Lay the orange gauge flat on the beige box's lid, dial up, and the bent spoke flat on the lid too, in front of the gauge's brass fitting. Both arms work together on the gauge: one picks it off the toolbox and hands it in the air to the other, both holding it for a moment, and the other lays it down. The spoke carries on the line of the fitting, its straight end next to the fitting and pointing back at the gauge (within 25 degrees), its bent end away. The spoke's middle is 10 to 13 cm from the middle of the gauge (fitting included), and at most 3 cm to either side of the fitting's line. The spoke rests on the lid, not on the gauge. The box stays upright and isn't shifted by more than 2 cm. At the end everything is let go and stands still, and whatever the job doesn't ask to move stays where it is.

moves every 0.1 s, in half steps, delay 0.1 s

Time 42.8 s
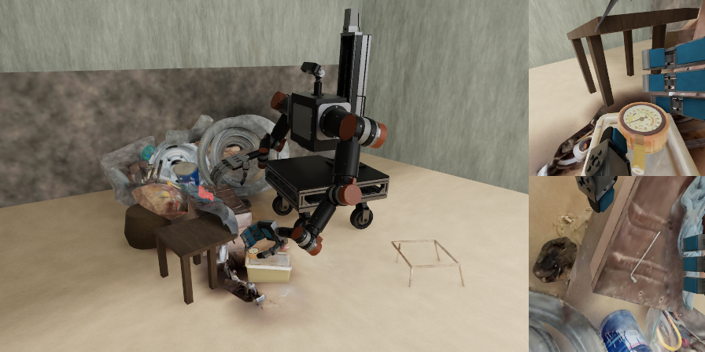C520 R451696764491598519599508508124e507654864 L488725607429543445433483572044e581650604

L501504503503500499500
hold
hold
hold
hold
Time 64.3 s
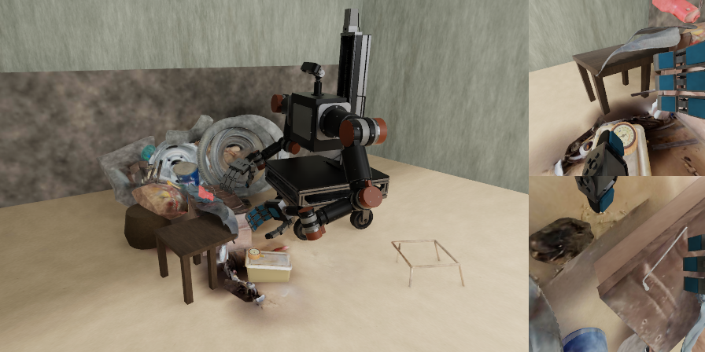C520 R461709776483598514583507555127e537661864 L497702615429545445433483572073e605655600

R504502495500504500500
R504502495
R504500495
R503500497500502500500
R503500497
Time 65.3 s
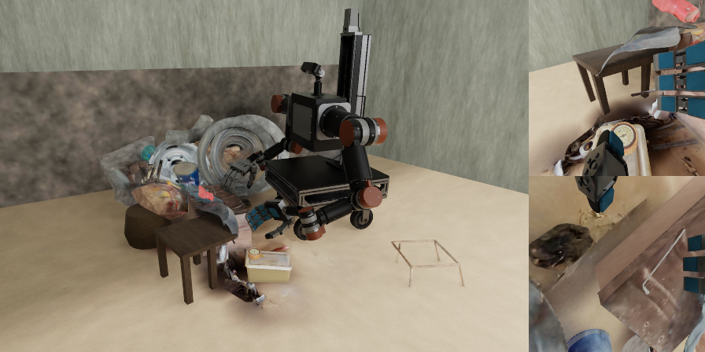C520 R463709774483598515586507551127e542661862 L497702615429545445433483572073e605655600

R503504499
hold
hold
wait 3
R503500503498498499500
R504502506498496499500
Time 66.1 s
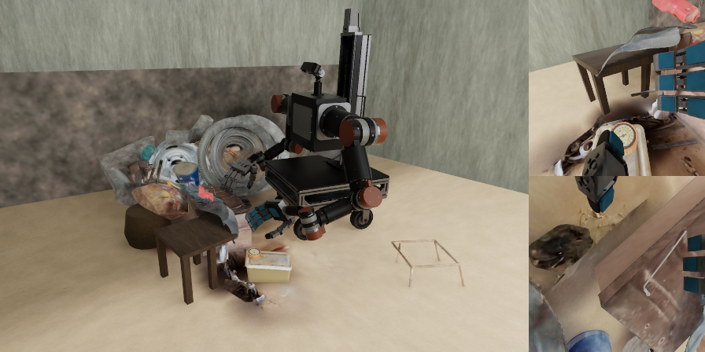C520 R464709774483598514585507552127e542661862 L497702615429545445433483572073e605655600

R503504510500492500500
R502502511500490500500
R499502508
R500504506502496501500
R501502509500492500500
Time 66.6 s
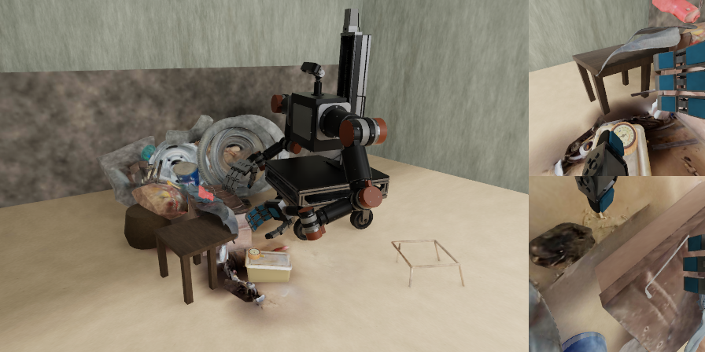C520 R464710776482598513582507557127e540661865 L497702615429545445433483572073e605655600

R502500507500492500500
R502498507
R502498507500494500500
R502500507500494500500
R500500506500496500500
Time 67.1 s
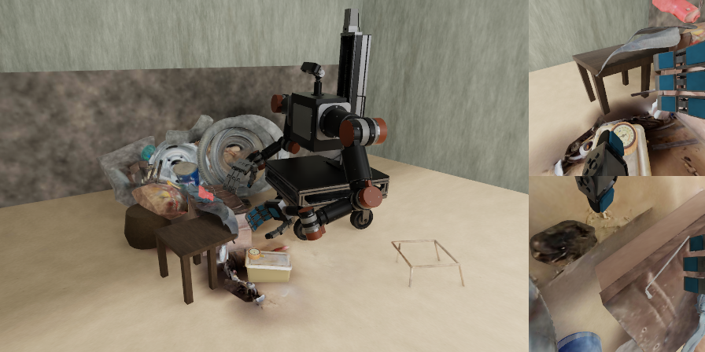C520 R465710778482598511579507561128e537660867 L497702615429545445433483572073e605655600

R501500504500496500500
R501500504500496500500
R501500504500496500500
R500500506500496500500
R501498504500496500500
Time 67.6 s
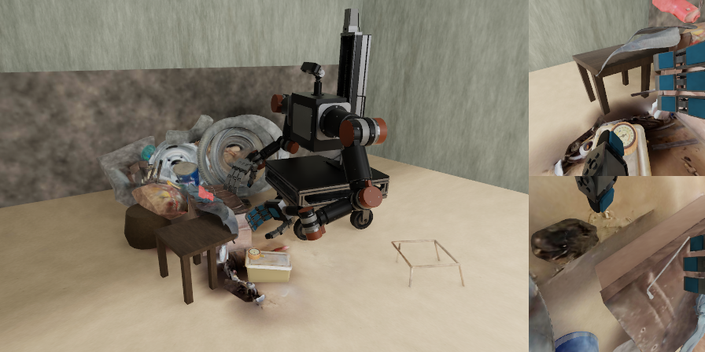C520 R465710779481598511576508564128e535660869 L497702615429545445433483572073e605655600

R499498502
R499502504502498501500
R501504504500496500500
R501502504500496500500
R500500506500496500500
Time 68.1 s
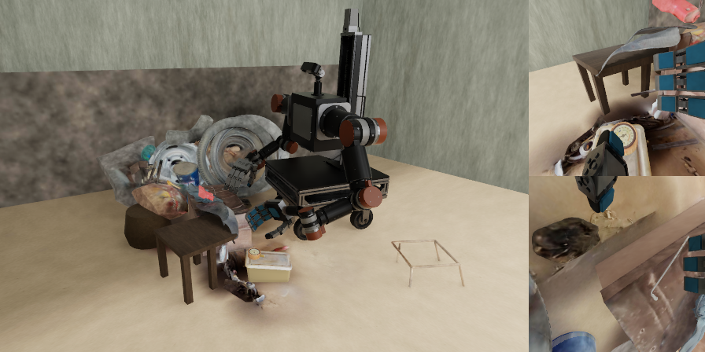C520 R465710780481598510574507567128e534659870 L497702615429545445433483572073e605655600

R500500506500496500500
hold
hold
R500502500
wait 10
R499498504500496500500
R497494509502492501500
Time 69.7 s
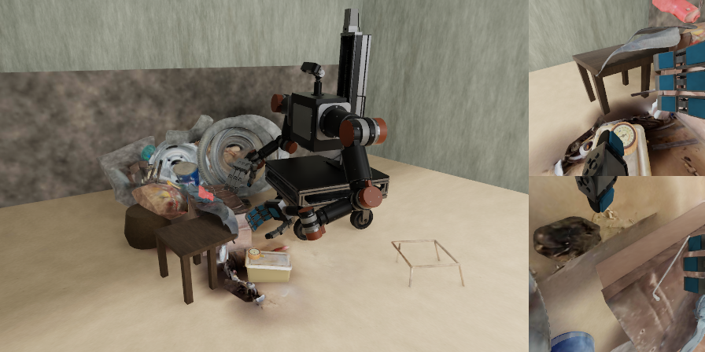C520 R465710781481598510572507569127e532659871 L497702615429545445433483572073e605655600

R496496511502492501500
R497498509500492500500
R497500509500494500500
R497500509500494500500
R499500504
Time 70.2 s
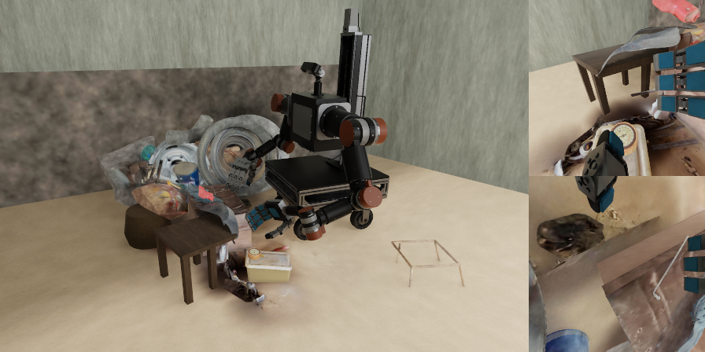C520 R464709784480598508567507574128e528658873 L497702615429545445433483572073e605655600

R497500503
R498500506502496501500
R497500508
R498500506499496502500
R499500504
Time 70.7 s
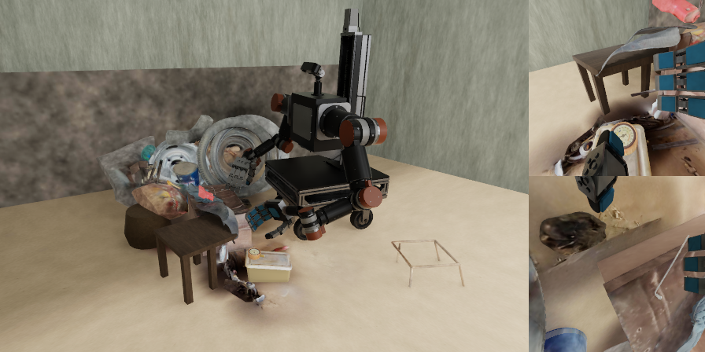C520 R464709785480598509565507576128e526657874 L497702615429545445433483572073e605655600

R496500505500496500500
R498500506
R498500506
R499500504500496500500
R499500504
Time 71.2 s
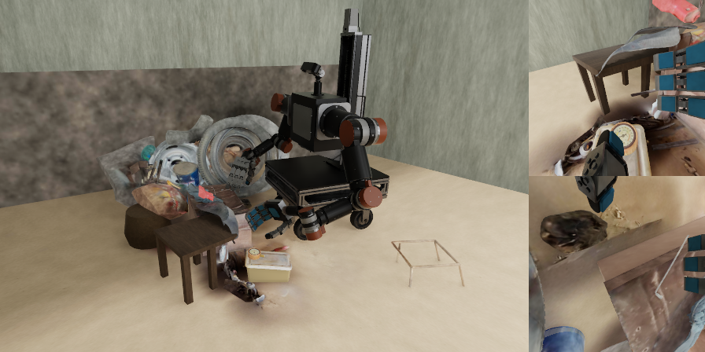C520 R463709786479598507562507578128e524657874 L497702615429545445433483572073e605655600

R496500505500498500500
R498502506500496500500
R498502506
R497500503
hold
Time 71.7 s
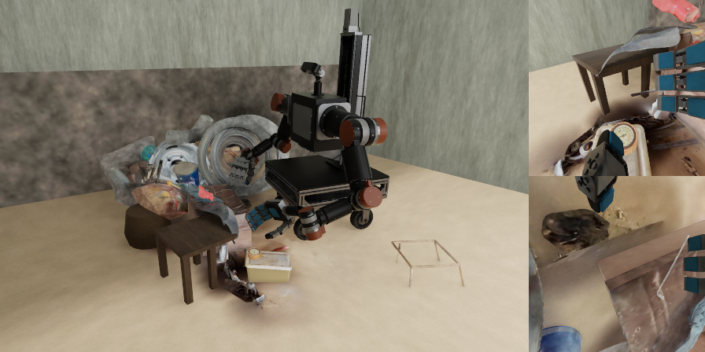C520 R463709787479598507561507579128e523656874 L497702615429545445433483572073e605655600

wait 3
R499484497
R496470494
R497482486499496502479
R500496477497492503479
R500500470494492504500
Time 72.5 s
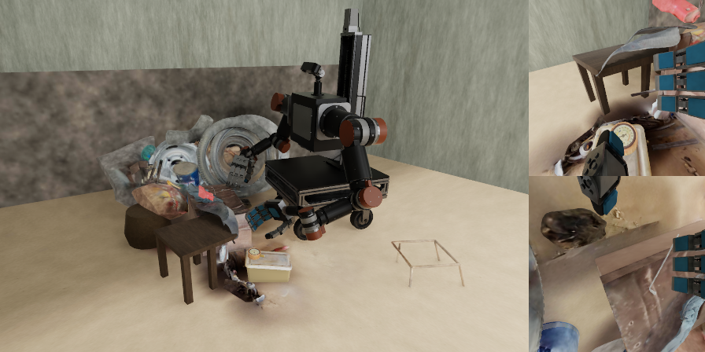C520 R462705784478597505558509581102e521656874 L497702615429545445433483572073e605655600

R500500470494494504500
R502500484
R502500484497496501473
R501502475497494503473
R499502472497494503500
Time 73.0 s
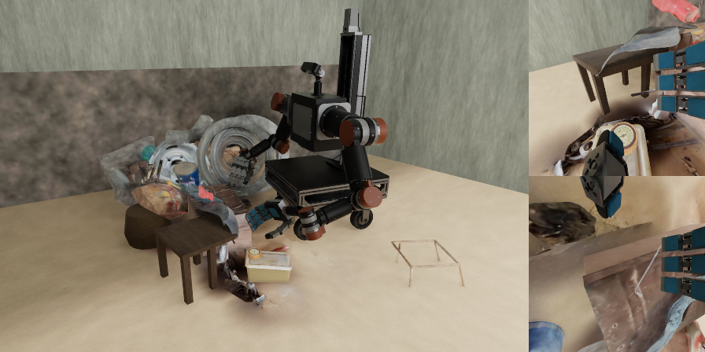C520 R463706779475597501554513583077e519657870 L497702615429545445433483572073e605655600

R501502473497494503500
R500502483
R500502481497498503474
R501502475494496504474
R501502473495494502500
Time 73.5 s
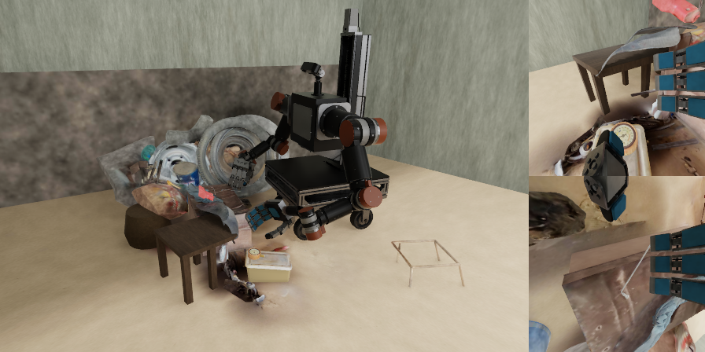C520 R463706772472596496550518585044e517658864 L497702615429545445433483572073e605655600

R501502473497494503500
R502500482
R502500484497496501473
R500502481497494503473
R500502481
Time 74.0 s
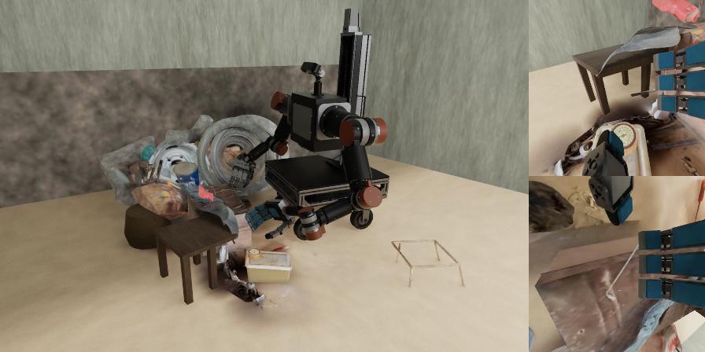C520 R463707767470595492545521587016e515658860 L497702615429545445433483572073e605655600

R500502483497496501505
R500502483
R501500485497498501500
R502500488497498503500
R499504491497498501494
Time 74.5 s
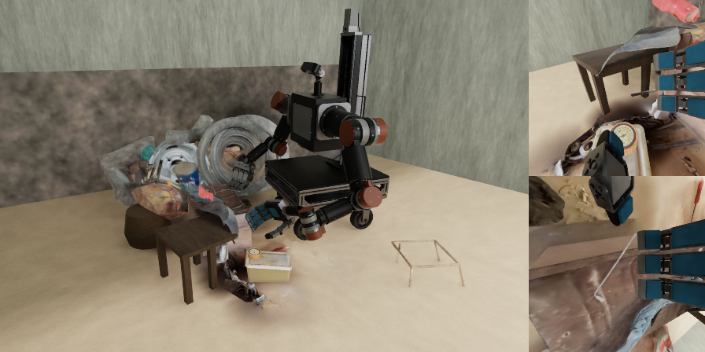C520 R463707763468594489543524587018e513658856 L497702615429545445433483572073e605655600

R496506492497496501494
R496504492
R496504492
R498504493
R498504493499498502500
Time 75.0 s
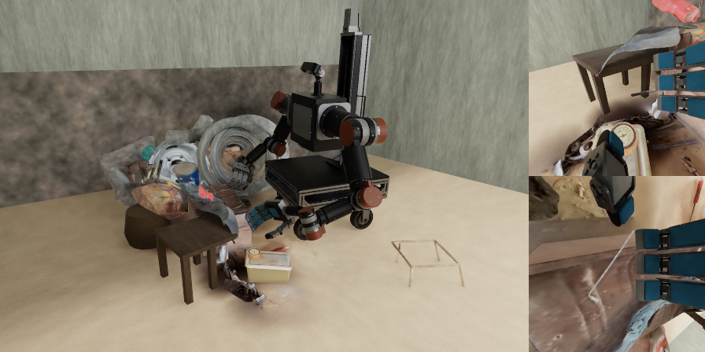C520 R462709761468594488541525588014e511658854 L497702615429545445433483572073e605655600

R498504495
R498502495
R499502496498498499500
R499502497
R497502497
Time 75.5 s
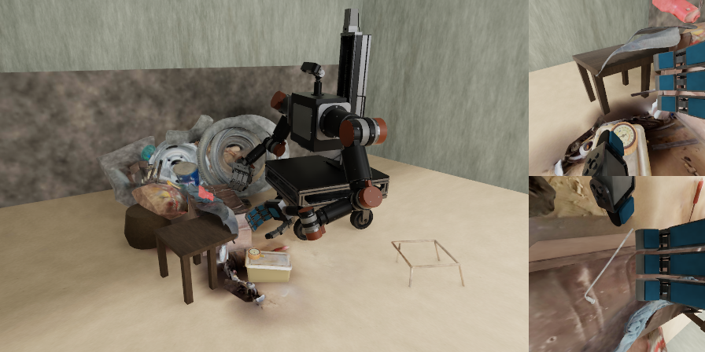C520 R462709760468594486539526588014e510658852 L497702615429545445433483572073e605655600

R498502495499498502500
R499502496
R499504497
R499504497e501502485
R499502496497498501500e502502484
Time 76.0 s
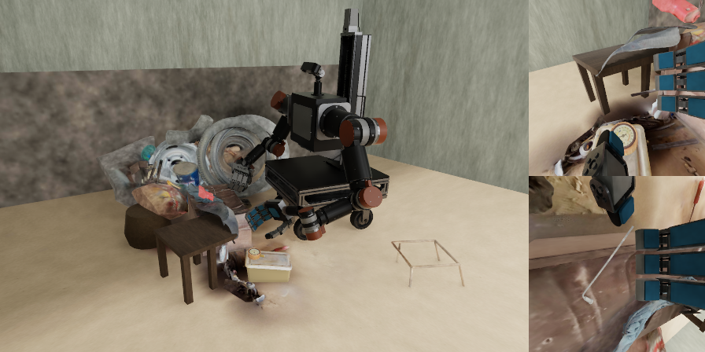C520 R462711759467593486538527588014e509658850 L497702615429545445433483572073e605655600

R498500495
R498502495
hold
hold
hold
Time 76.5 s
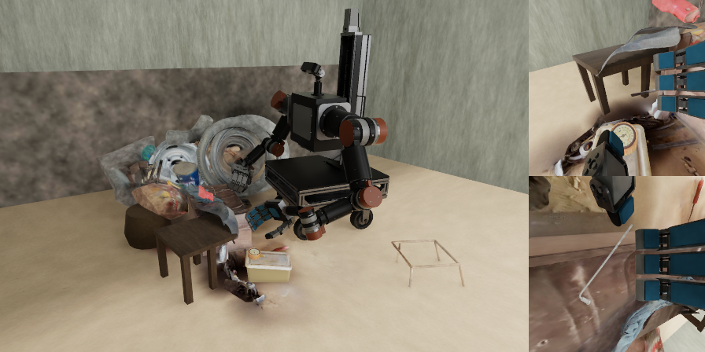C520 R461711758467593484538528588014e508658848 L497702615429545445433483572073e605655600

hold
R498502499
hold
R498502499
R496504499
R496504499
R496504499499502502500
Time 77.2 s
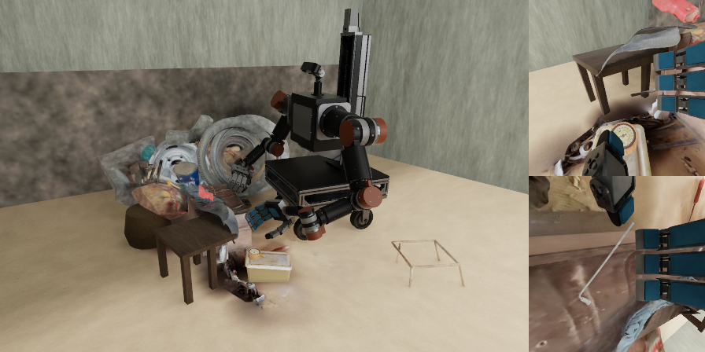C520 R461711758467593484538528588014e508657847 L497702615429545445433483572073e605655600

R496504499
R498504499
R498504499
R499504497
R497504497
